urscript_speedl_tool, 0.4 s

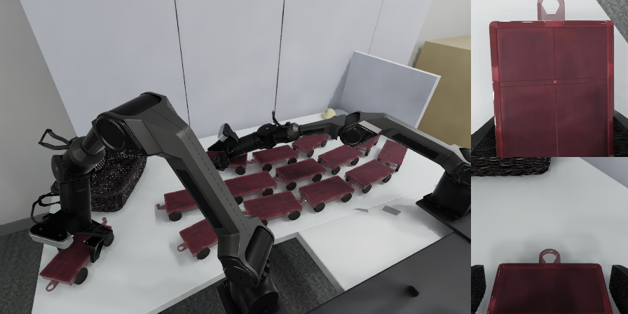R -96 527 731, -90 44 7, 8 1 100, 94. L -373 536 362, -16 95 -26, -97 -10 23, 74. Camera 569, 0 58 81, 100 0 0

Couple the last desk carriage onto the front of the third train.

speedl(in_tool([0.002, 0.002, 0.000, 0.00, 0.00, 0.00]), a=5) # right
rq_move(23) # right
speedl(in_tool([0.033, 0.009, -0.104, 0.00, 0.00, 0.00]), a=5) # left
rq_move(96) # left
